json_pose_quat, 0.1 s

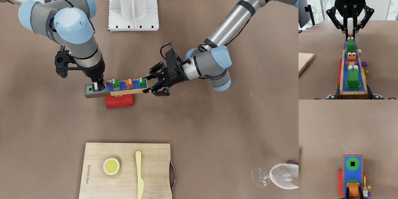R 496 -125 140, -1 4 -100, -100 -6 1, 18. L 484 37 98, 6 -86 -51, -100 -7 -1, 49. Camera 848 10 803, -39 5 -92, 5 100 4
{"right": {"position": [0.496, -0.125, 0.140], "rotation": [0.011, -0.728, 0.685, 0.016], "gripper": 0.018}, "left": {"position": [0.484, 0.037, 0.098], "rotation": [0.333, 0.633, -0.596, 0.365], "gripper": 0.049}}

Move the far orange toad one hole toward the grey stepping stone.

{"right": {"position": [0.496, -0.125, 0.136], "rotation": [0.011, -0.728, 0.685, 0.015], "gripper": 0.000}, "left": {"position": [0.485, 0.037, 0.098], "gripper": 0.009}}
